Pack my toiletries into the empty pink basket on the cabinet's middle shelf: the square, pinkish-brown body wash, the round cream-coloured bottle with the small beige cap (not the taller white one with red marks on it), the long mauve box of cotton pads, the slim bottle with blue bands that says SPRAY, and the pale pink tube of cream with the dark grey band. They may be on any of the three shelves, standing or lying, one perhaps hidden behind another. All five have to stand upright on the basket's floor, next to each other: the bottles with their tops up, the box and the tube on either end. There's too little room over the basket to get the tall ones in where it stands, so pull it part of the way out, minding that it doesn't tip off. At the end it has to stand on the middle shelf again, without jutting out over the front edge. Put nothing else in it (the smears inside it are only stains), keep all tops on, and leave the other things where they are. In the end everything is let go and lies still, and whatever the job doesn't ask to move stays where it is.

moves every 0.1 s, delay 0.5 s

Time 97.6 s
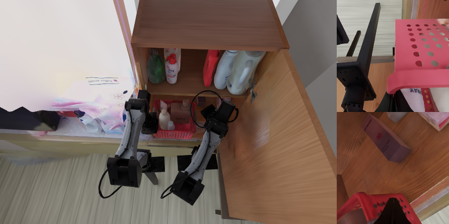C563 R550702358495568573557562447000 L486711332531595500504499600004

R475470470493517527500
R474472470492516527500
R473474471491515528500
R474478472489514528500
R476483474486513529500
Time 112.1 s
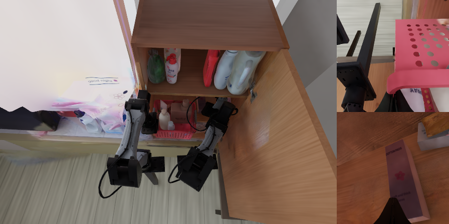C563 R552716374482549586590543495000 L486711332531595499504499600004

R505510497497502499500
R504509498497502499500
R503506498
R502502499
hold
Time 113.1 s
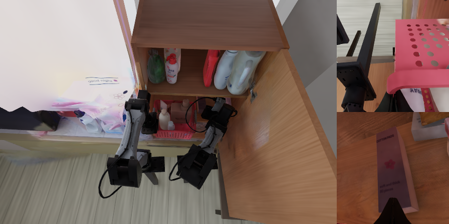C563 R554720373484553584593537494000 L486711332531595499504499600004

R502527489495489481533
R502518493497491485524
R501515496498490486508
R500513499498490487500
R499514500498490488500
R499510501500491490500
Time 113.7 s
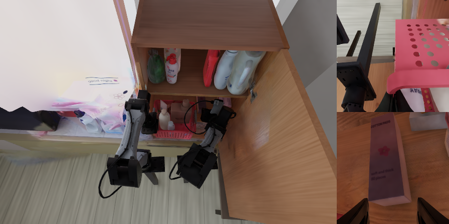C563 R554728370486559580597525499064 L486711332531595499504499600004

R498507503501491491500
R497505505502491492500
R495504506502491493500
R495505506502491493500
R494505507502490493500
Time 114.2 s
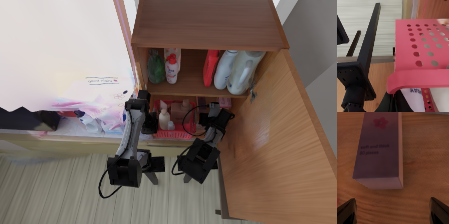C563 R554735367486564575599512508072 L486711332531595499504499600004

R494503506502492495500
R495500505502494496500
R495497505502496498500
R495497504502497499500
R495498504502497499500
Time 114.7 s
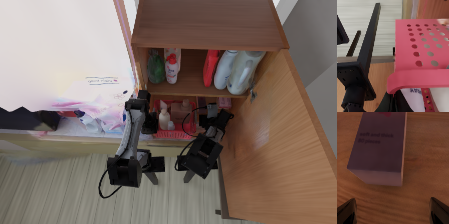C563 R554738368485566574599504517072 L486711332531595499504499600004

R496497504
R496498503
R497499501
hold
hold
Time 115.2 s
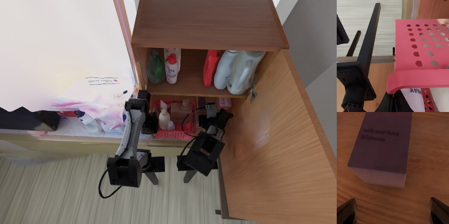C563 R553738368484566574598501520072 L486711332531595499504499600004

hold
R496500503
R493501507
R493502512
R496503516
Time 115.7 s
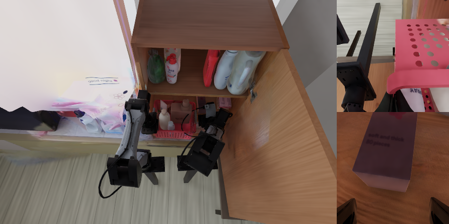C563 R553738369484565574598500522072 L486711332531595499504499600004

R500503519499504501500
R503499523500504501500
R507495526502504500500
R509490529504504499500
R509489528504504499500
R508490525504504499500
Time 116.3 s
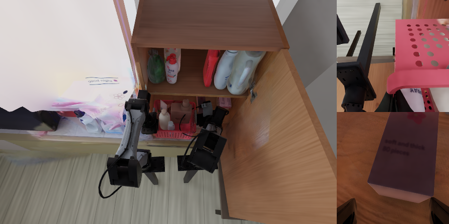C563 R548741372480566572596501527072 L486711332531595499504499600004

R508490519503504500500
R508491514503504500500
R507491512503504500490
R507491511502503500490
R507492510502503500481
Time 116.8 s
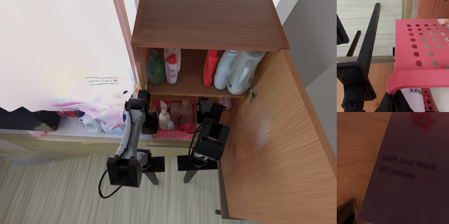C563 R547742378480567571596501527072 L486711332531595499504499600004

R506492509502503500481
R505494507501502500481
R502496505501501500481
R502496504501501500481
R502496503501501500490
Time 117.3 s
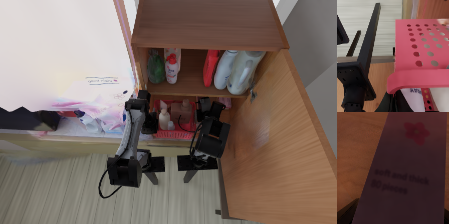C563 R548741380481566573597500525056 L486711332531595499504499600004

R500497502501500500490
R500490499501500500490
R500483496
R500475485500503506490
R501468476499506512490
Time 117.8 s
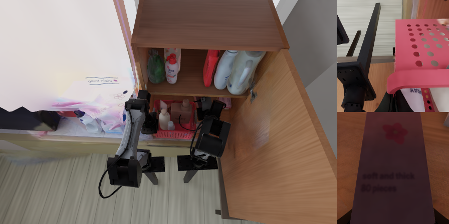C563 R549741381482566573597500523047 L486711332531595499504499600004

R500476479499505512490
R497487486499502510490
R492498492498498508490
R492499495499497506490
R494496498501498504490
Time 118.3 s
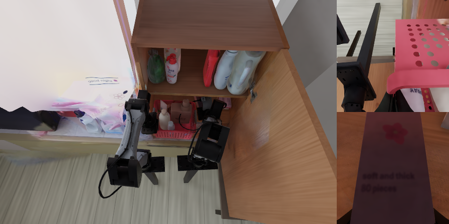C563 R550735378483566573598503520047 L486711332531595499504499600004

R496494500503498504490
R497494501503498503490
R498494501503498501490
R498495501
R499496501
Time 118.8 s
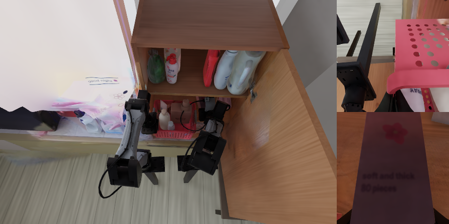C563 R550734374482568571598510516047 L486711332531595499504499600004

R500498501
hold
hold
hold
R500487492502502505490
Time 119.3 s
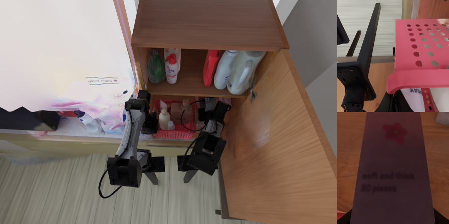C563 R549732375479566573598512518047 L486711332531595499504499600004

R498474484505504511490
R499467479504509516490
R497470476501512520490
R495482476495515523490
R496488477491517524490
R496491479490518524490
R498492481489519524490
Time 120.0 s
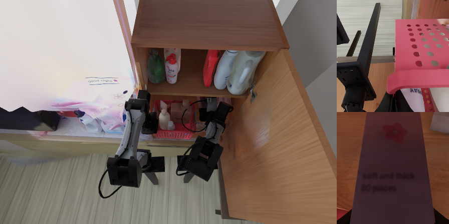C563 R551724372480559578598515514047 L486711332531595499504499600004

R497492482489520524490
R497491482489520524490
R497490482489521523490
R498489482488521522490
R497489482488522522490
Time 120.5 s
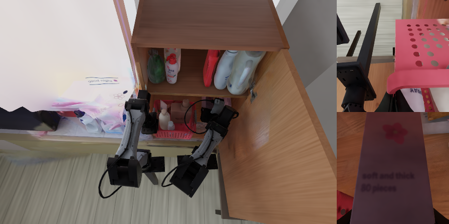C563 R551715365483557581593536494047 L486711332531595499504499600004

R496489481487522522490
R494487481487522522490
R493486481486522522490
R491484481486521522490
R490483480486521522490
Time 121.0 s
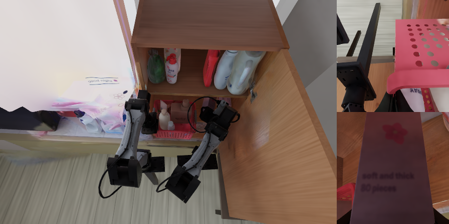C563 R549707360484558580577558473047 L486711332531595499504499600004

R489483479486521521490
R489482479486521521490
R489482478486521521490
R490481478486521522490
R490481478486521522490
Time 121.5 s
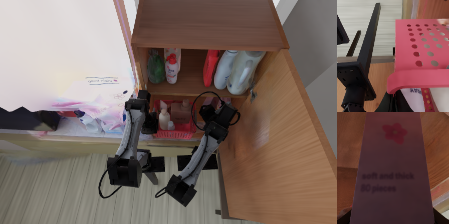C563 R545696355486562577552571453047 L486711332531595499504499600004

R490481478485521522490
R490483479484520523490
R491484480483520523490
R491486482483519523490
R490487482482518523490
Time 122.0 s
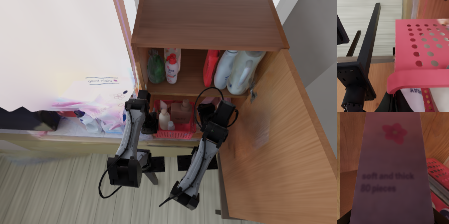C563 R539682348484563576523577441047 L486711332531595499504499600004

R490491484481516523490
R490495486479515523490
R488502489477513523490
R485505491476510523490
R483508493476507522490
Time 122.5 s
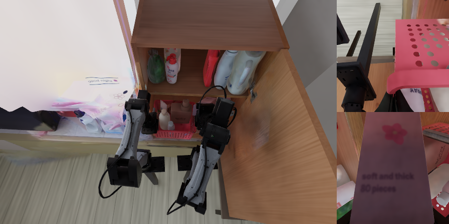C563 R531669341477564573491574433047 L486711332531595499504499600004

R484509496477505520490
R486509498481503516490
R487509499484501513490
R488508500487499511490
R489507501488498510490
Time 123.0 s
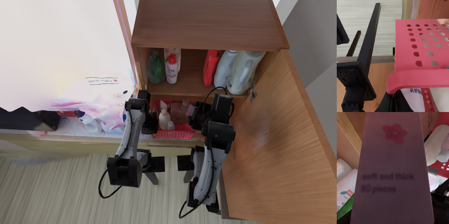C563 R525664336465568564466555424047 L486711332531595499504499600004

R489508502489498509490
R489508502489498508490
R489508502489497508490
R492508503490498506490
R495509504491499504490
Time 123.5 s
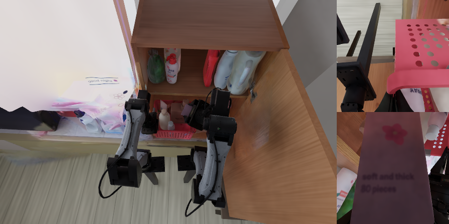C563 R520664336454569556459540418047 L486711332531595499504499600004

R497509504492500503490
R498509503493500502490
R499509503493500501490
R499509503493500501490
R500509503494500501490
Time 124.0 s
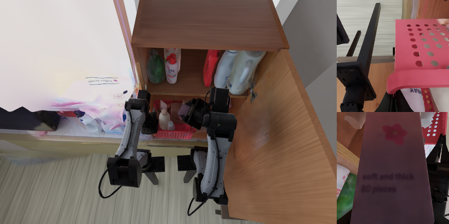C563 R517663336448568552459533415047 L486711332531595499504499600004

R500508502495500500490
R500506500497500500490
R500504499
R501503499
R501502499
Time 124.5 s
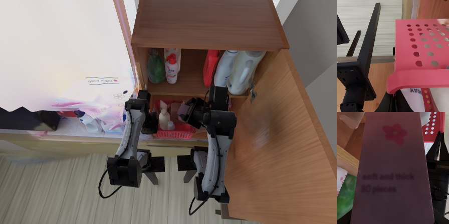C563 R516664337446568549458530414047 L486711332531595499504499600004

hold
hold
hold
R501511507494500502490
R501522514488500503490
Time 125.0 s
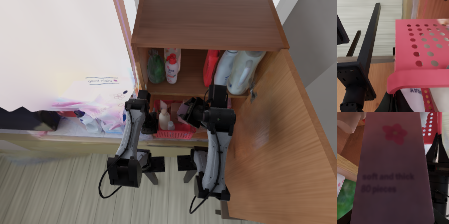C563 R516666337446569547458527413047 L486711332531595499504499600004

R502532520484499504490
R503537524483499504490
R504538521488498504490
R503537516493496505490
R502537510498496504490
R500537505502497503490
R498534503504497502490
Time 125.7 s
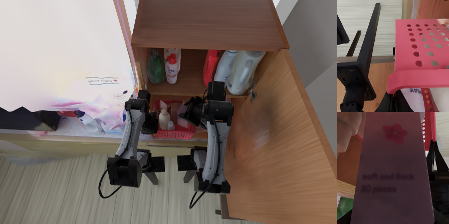C563 R517676341444576534457510410047 L486711332531595499504499600004

R498528502505498501490
R499517503506499501490
R499514504505499501490
R499512502504499502490
R499511501504499502490
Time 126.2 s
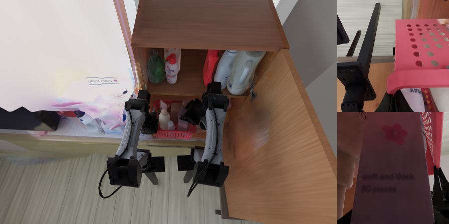C563 R518695345441578524459497409047 L486711332531595499504499600004

R499508500503499502490
R499505500503500502490
R499504500503500502490
R499504499503500502490
R499505499
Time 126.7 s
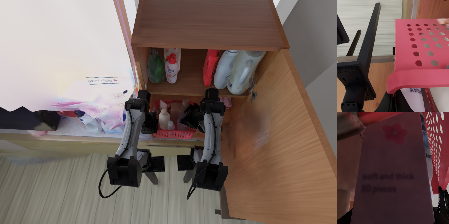C563 R518703345441577525460499408047 L486711332531595499504499600004

R499504499
hold
hold
hold
hold
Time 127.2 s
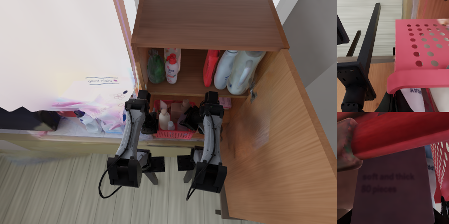C563 R518707345441577526460500409047 L486711332531595499504499600004

hold
hold
hold
hold
hold
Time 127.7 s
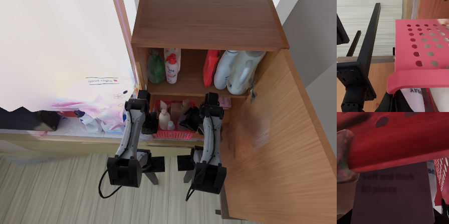C563 R518708345441576527459501409047 L486711332531595499504499600004

hold
hold
hold
R501500499499500499516
R501500499499500499516
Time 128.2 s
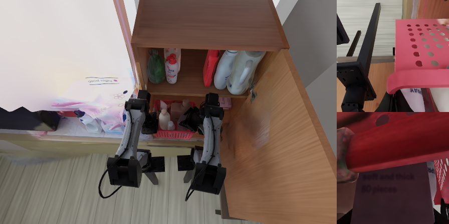C563 R518708345440575527460502408047 L486711332531595499504499600004

R501500499499500499512
R502501499
R502501499
R502501499
R506491498
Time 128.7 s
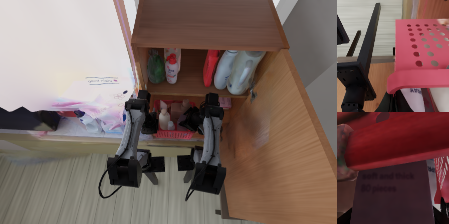C563 R518707345439574528460502408062 L486711332531595499504499600004

R511482496
R510473493
R504471487498498499500
R494479481502491499500
R489485478506487498500
R484493476509483498500
R480494475512480497500
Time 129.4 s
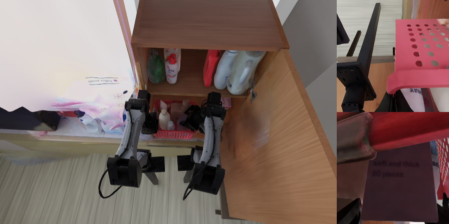C563 R521702347441574533459507409062 L486711332531595499504499600004

R477497474513478497500
R477502473512477497500
R479505474511478498500
R481506476511478498500
R481505477512478499500
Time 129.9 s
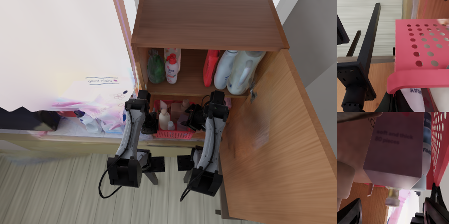C563 R518695342440573533472520406062 L486711332531595499504499600004

R482505477512477499500
R487504484525468493500
R493502493538459488500
R496502498548451484500
R497502500554445481500
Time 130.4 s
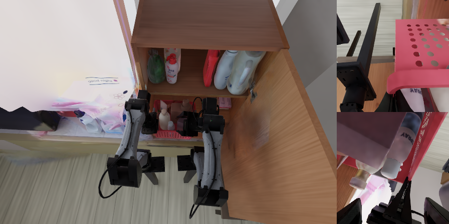C563 R511695332435570529500538407062 L486711332531595499504499600004

R497502500557442480500
R498502501559441480500
R498502501560440479500
R498502501560440479500
R493508495549450486490
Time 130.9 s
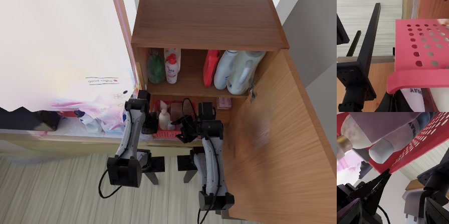C563 R508695328432569525544566440062 L486711332531595499504499600004

R489515490537459492490
R486519486528467498481
R484518486524470501481
R485516488522473503481
R484516489521474504481
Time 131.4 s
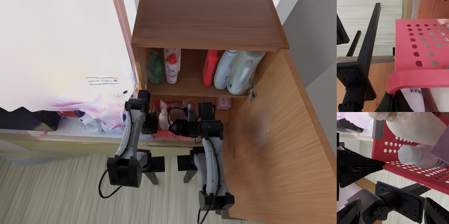C563 R507696328431568525573562530058 L486711332531595499504499600004

R485515490521475505481
R485515489522476505489
R486515490522476506500
R486515490522476506500
R486515493522477506500
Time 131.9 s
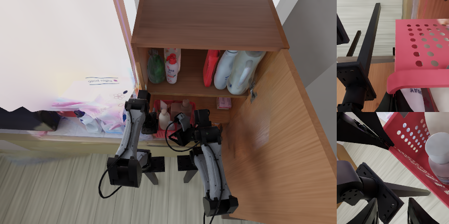C563 R503705321425565516556548568023 L486711332531595499504499600004

R486515493523477507500
R486515496524478507500
R487515498524479507500
R487513501524481507500
R488511504523483506500
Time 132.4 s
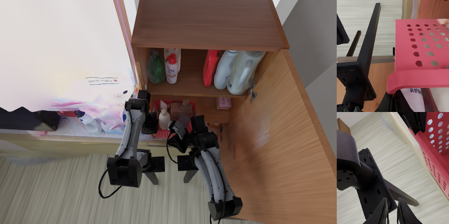C563 R500713316420559508532532589012 L486711332531595499504499600004

R490505504518487506500
R493500507513491505500
R495497508508494504500
R496499506504496503500
R497499507503497503500
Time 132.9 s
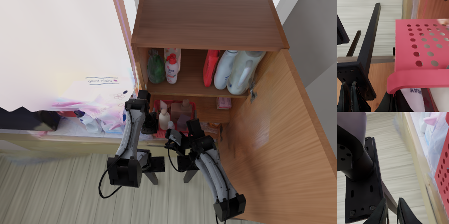C563 R496721315416554502510511599012 L486711332531595499504499600004

R497498508503498503500
R497498507501498503500
R497497506501498502500 L500500501
R497496507502498503500 L499500503501500500497
R498496508502499502500 L499500503
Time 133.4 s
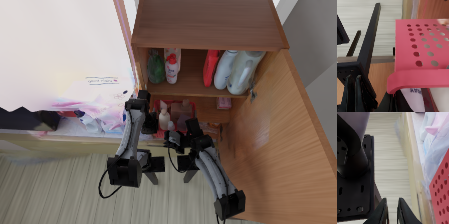C563 R495722317415552502503501600012 L486711332531595499504499600004

R498496508503500502500 L500500503
R499497509504501501500 L500500503
R499497510504501500500 L500500503
R499497510504501500500 L500500503
R499497510504501500500 L500500503
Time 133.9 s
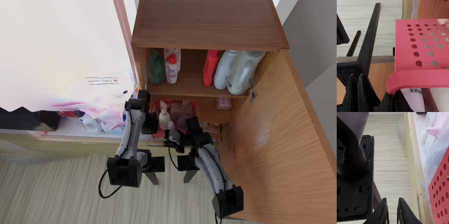C563 R495722317414551499500503600012 L486711332531595499504499600004

R499497510504501500500 L500500503
R499497510504502500500 L500500503
R499496510504502500500 L500500502
R499497510504502500500 L500500502
R499496510504502500500 L500500502
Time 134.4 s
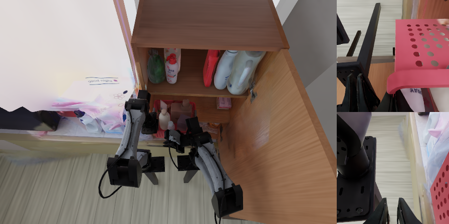C563 R495722317414551498499503600012 L486711332531595499504499600004

R499496510504502500500 L500500502
R499496510504502500500 L500500502
R498495513504503501500 L500500503501500500505
R498494516504503502500 L500500504
R497493519504504502500 L499500506502500500500
R496494522504505502500 L499500508
R496495525506506502500 L499500510504500500500
R496495527506507502500 L499501511505500500500
R496496529506508502500 L499501512506501500500
R500500500500500500500 L500500500500500500500
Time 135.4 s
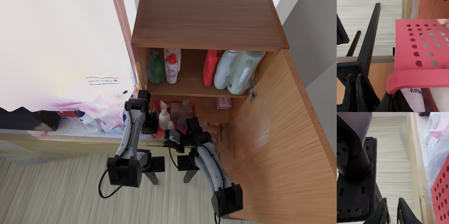C563 R495722317413549497499505600012 L486711332531595500504499600004

R500500500
R502502494
R502502494
R502502494
R502503494 L500500501
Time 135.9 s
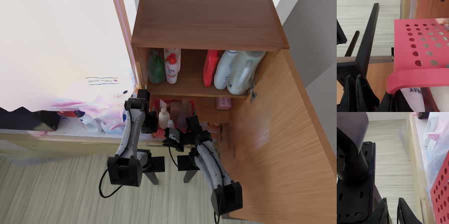C563 R494721319412547497500506600012 L486711334531595501503498600004

R502503494
R502503494
R502503494
R502503494
R502504494497500499500
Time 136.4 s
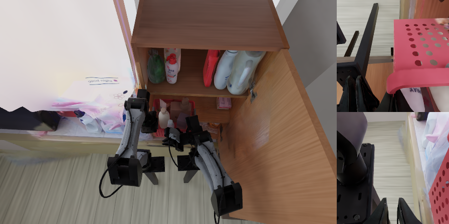C563 R494720319412547498500505600012 L486711334531595501503498600004

R502504495497500499500
R501503496497500499500
R501503497
R500502498
R500502498
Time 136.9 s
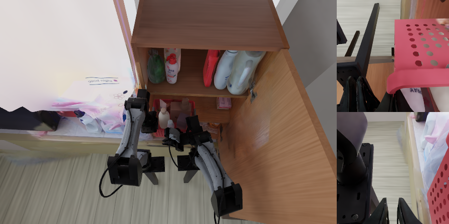C563 R494720319412547499500502600012 L486711333531595500503499600004

hold
hold
hold
hold
hold
